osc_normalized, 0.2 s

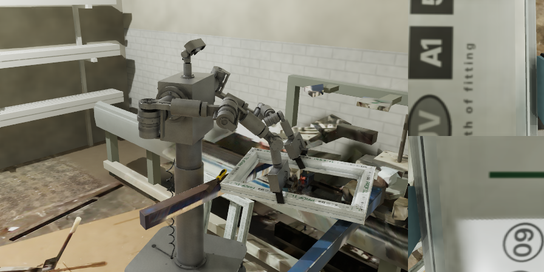R 535 -139 1020, 21 6 -98, -11 -99 -8, 63. L 575 204 1046, 48 3 -88, -11 -99 -9, 63. Base. Camera 756 -1622 1840, -35 87 -34, 93 38 0

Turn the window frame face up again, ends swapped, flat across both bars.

[-0.049, -0.007, -0.014, -0.034, 0.032, -0.012, 0.45, -0.031, -0.006, -0.066, -0.036, 0.031, -0.011, 0.45, 0.000, 0.000, 0.000]
